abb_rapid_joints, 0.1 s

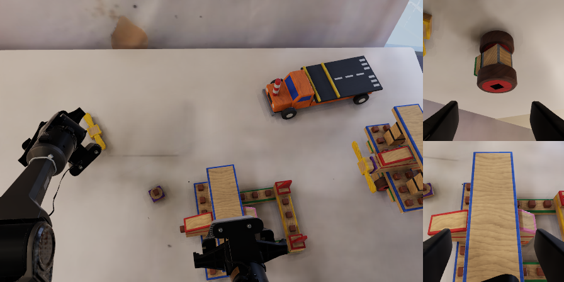R joints 87 93 -56 -56 58 108, 192 4 150, 73 11 -68, 14 -99 -1, 77. L joints 3 103 -67 46 39 100, 418 418 124, 41 50 -76, -78 63 0, 66. Camera 10 47 845, 48 0 -88, -1 -100 0
T_ROB_R: MoveAbsJ [86.8,93.0,-55.8,-56.4,57.8,108.3], vmax, fine, tool0;
T_ROB_R: g_MoveTo 77.1;
T_ROB_L: MoveAbsJ [2.8,103.0,-66.7,46.1,38.8,99.7], vmax, fine, tool0;
T_ROB_L: g_MoveTo 65.8;

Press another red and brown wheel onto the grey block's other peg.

T_ROB_R: g_MoveTo 78.6;
T_ROB_L: MoveAbsJ [3.2,103.2,-66.3,45.8,38.5,100.3], vmax, fine, tool0;
T_ROB_L: g_MoveTo 66.6;
